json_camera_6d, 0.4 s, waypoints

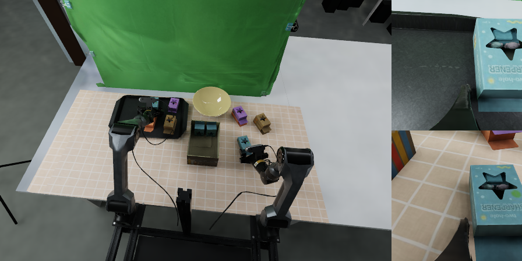R 271 103 1084, -22 -44 87, 97 -17 16, 67. L -249 -122 1217, -2 -31 95, 100 2 3, 67. Camera 982, 2 -54 -84
{"right": {"position": [0.271, 0.103, 1.084], "rotation": [-0.081, -0.882, -0.465, 0.973, -0.172, 0.156], "gripper": 0.067}, "left": {"position": [-0.249, -0.122, 1.217], "rotation": [0.024, -0.949, -0.314, 1.000, 0.017, 0.027], "gripper": 0.067}}

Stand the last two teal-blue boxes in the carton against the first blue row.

{"right": {"position": [0.270, 0.099, 1.087], "rotation": [-0.093, -0.877, -0.472, 0.972, -0.184, 0.149], "gripper": 0.058}, "left": {"position": [-0.248, -0.130, 1.215], "rotation": [0.021, -0.946, -0.323, 1.000, 0.014, 0.025], "gripper": 0.058}}
